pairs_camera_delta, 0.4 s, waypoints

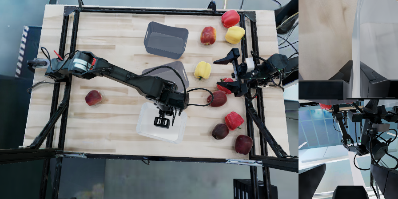R 262 -102 780, -100 3 -9, 6 95 -31, 80. L 91 50 895, 31 37 88, -24 92 -30, 3. Camera 959, 0 -21 -98

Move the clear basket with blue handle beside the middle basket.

R: position x=+0 y=+0 z=+0 | L: position x=+12 y=+1 z=+18 rotation rx=+0.0 ry=+0.4 rz=-0.1 grip=-3
